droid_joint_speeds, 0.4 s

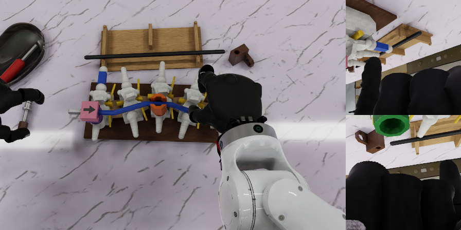R joints -95 -62 47 -122 -68 48 17, 389 -41 154, 32 61 -72, -90 44 -3, 28, tips -18 -122 209, -8 -156 201, -24 -125 103, -9 -127 94, 10 -120 89. L joints 117 -26 -89 -100 53 -26 18, 373 286 124, -5 -52 -86, 92 -36 17, 47, tips -18 128 202, -8 182 195, -15 136 94, 0 135 82, 16 127 79. Camera 151 -2 700, 35 2 -93, 0 -100 -2

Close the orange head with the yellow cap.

[-0.68, 0.02, 0.80, -0.12, 0.28, -0.13, -0.42, 0.69, 0.000, 0.000, 0.000, 0.000, 0.000, 0.000, 0.000, 0.000, 0.000, 0.000, 0.000, 0.000, 0.000, 0.000, 0.000, 0.00, 0.00, 0.00, 0.00, 0.00, 0.00, 0.00, 0.47, 0.000, 0.000, 0.000, 0.000, 0.000, 0.000, 0.000, 0.000, 0.000, 0.000, 0.000, 0.000, 0.000, 0.000, 0.000]
